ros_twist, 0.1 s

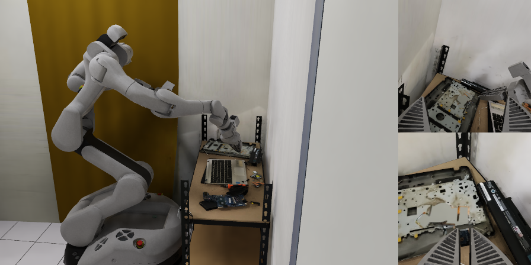R 612 148 55, 30 58 -76, 89 -45 0, 15. L 348 263 236, 93 -1 -38, 12 -94 32, 118. Camera 603 -1764 845, -10 93 -34, 99 11 0

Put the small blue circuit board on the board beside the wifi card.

right_twist: {linear: {x: 0.082, y: -0.122, z: 0.004}, angular: {x: 0.00, y: 0.00, z: -0.25}}
right_gripper: {position: 0.012}
left_twist: {linear: {x: 0.000, y: 0.000, z: 0.000}, angular: {x: 0.00, y: 0.00, z: 0.00}}
left_gripper: {position: 0.118}
